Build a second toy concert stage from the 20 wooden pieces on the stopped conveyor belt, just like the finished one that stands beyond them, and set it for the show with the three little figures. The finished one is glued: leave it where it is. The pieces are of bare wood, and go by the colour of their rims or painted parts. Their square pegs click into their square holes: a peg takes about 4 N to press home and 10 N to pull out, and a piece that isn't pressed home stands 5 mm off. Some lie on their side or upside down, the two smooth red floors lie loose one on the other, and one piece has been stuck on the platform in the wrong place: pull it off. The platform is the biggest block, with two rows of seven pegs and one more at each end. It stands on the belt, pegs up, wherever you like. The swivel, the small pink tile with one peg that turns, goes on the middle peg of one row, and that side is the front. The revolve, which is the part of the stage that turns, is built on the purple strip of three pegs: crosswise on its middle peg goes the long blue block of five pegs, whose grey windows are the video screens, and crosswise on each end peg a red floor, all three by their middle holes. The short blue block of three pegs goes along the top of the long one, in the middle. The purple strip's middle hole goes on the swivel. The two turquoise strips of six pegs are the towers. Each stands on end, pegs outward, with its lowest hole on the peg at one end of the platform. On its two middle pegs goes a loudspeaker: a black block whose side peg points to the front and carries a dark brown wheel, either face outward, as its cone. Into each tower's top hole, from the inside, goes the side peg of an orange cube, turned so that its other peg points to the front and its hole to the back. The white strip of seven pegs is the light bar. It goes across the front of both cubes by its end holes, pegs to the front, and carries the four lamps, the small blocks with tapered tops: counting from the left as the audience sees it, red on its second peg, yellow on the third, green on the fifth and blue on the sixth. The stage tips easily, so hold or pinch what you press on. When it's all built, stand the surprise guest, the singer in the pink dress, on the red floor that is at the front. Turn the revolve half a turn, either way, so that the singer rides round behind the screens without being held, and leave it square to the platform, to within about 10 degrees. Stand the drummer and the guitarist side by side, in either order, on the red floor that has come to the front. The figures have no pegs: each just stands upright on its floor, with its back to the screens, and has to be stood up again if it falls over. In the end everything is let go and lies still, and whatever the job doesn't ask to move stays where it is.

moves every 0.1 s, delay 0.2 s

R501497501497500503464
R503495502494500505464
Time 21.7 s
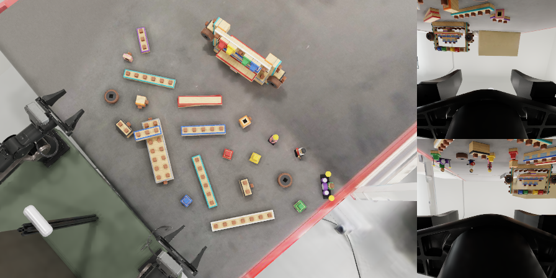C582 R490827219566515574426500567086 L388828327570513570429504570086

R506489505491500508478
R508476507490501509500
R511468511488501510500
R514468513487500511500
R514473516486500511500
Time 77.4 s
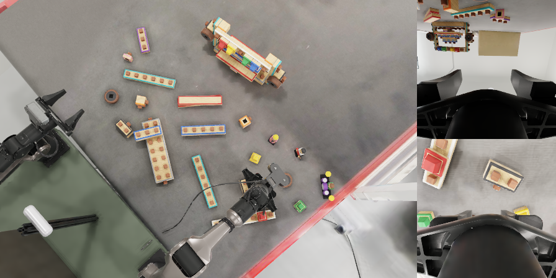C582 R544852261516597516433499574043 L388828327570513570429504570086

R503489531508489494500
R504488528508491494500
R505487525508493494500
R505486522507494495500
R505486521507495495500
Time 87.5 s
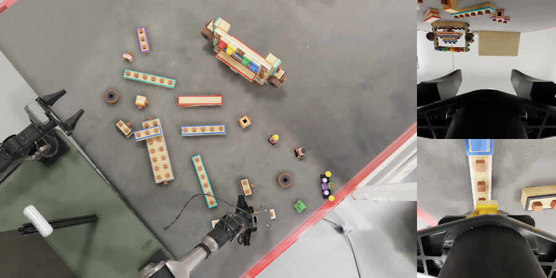C582 R537858232535593510482497598030 L388828327570513570429504570086

R502507495497500501490
R501504497
R501502498
hold
hold
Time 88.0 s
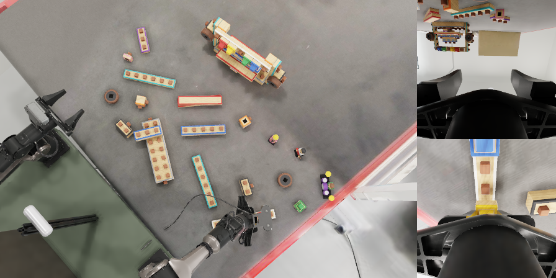C582 R537861231534594507481500598030 L388828327570513570429504570086

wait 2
R500501499
R500502498499499500490
R499503500
R498504501
R498505501
R497506501
R497506502
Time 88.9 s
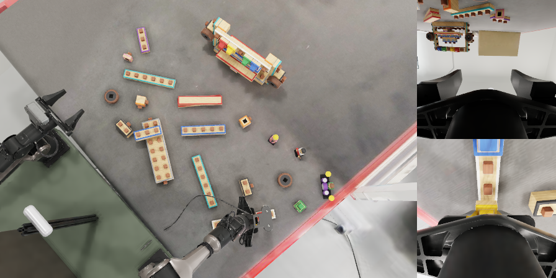C582 R538861230534594506482501598030 L388828327570513570429504570086

R497506502
R497506503
R498506503
R499506504
R500506504
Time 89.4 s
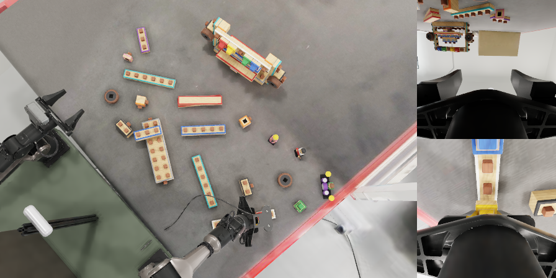C582 R538862231536593507482500598030 L388828327570513570429504570086

R500505504
R501501505
R498502503
R496503501
R496502501
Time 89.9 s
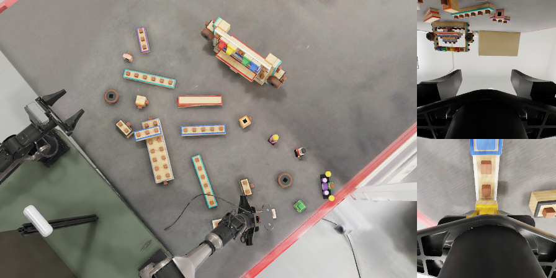C582 R539863231535594506481500598030 L388828327570513570429504570086

R496502501
R495503501
R496503501
R496502501
R496502500
R497502500
R497502500
R497501500
R497501500
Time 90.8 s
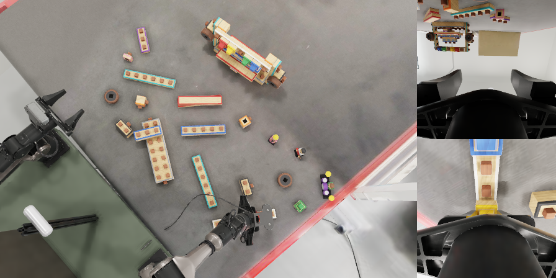C582 R539863231535593506481500598030 L388828327570513570429504570086

R497501500
R498501499
R498501499
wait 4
R500504498
R500507497
R500507497
R500508496499501502490
R498509496498501503490
R497510495497501503490
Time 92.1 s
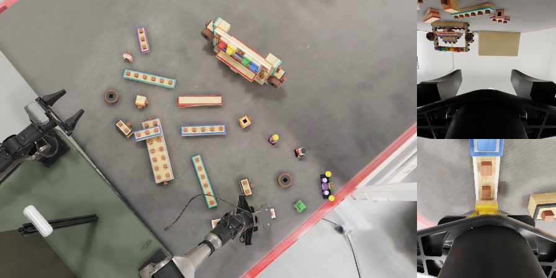C582 R538864232535593507481500598030 L388828327570513570429504570086

R495512493497501504490
R495512493497501504490
R495513492497501504490
R500500500500500500490
hold
R500502499
R500502498
R502499500500500500490
R504497502501500499490
R504497501
R504498501
R504498501
R503498501
R504498501
R504498501
R503498502
R503498502
R502498502
R502498502
R502498502
R502498502
R502498502
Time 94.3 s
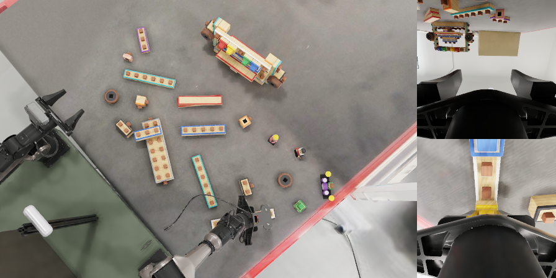C582 R538865232534594507481500598030 L388828327570513570429504570086

R502498502
R502498501
R502498501
R502499501
R502499501
R501499501
hold
R501499500500500499515
R501499500500500499515
R501499500500500499510
hold
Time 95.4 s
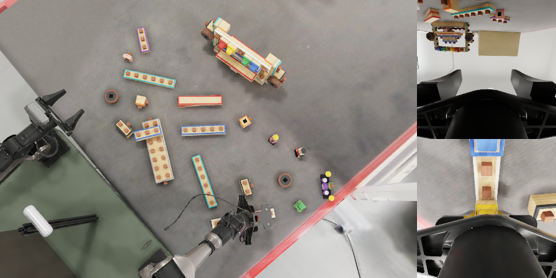C582 R538864232535593507481500598043 L388828327570513570429504570086

R498493499
R496487500
R494477499
R492469498
R504464501499496501500
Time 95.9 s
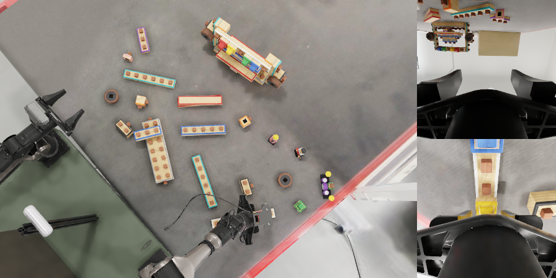C582 R538861232536593507481500598043 L388828327570513570429504570086

R517462505499493501500
R527469510499490500500
R533479509498489501500
R531490508498490502500
R533495508498489502500
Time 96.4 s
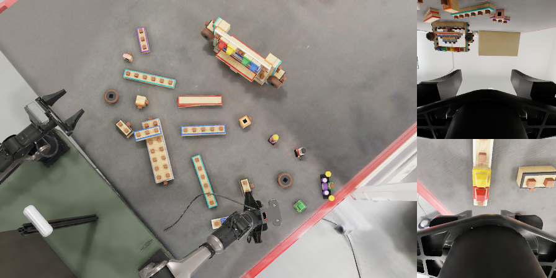C582 R547847237537592511471500596043 L388828327570513570429504570086

R536496508499487502500
R535496507499487501500
R533498505500487501500
R529500503500489501500
R526501502501490501500
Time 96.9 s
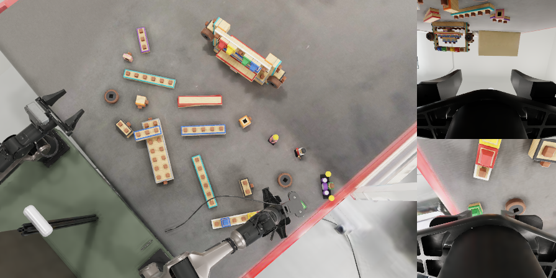C582 R562847241533593515455502589043 L388828327570513570429504570086

R521500502501491500500
R512497502502494500500
R509496501502496500500
R508495501502496500500
R508495500502496500500
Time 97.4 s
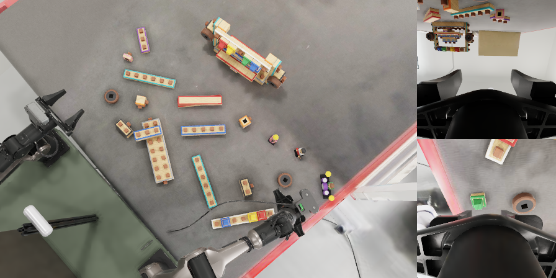C582 R571850242530594517445502583043 L388828327570513570429504570086

R507495500503497500500
R507494500503497500500
R507493500503497500500
R506493501503497500500
R504492501503498499500
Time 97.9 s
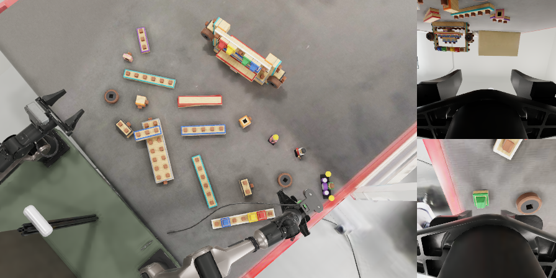C582 R575853242529594518440502580043 L388828327570513570429504570086

R501490501503499499500
R500488501503500499500
R500487501503500499500
R500487501504501499500
R499488501503501499500
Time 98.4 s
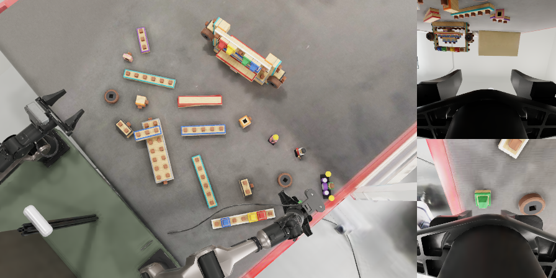C582 R577854241528594519439503579043 L388828327570513570429504570086

R499489501
R499490501
R499492501
R499495500
hold
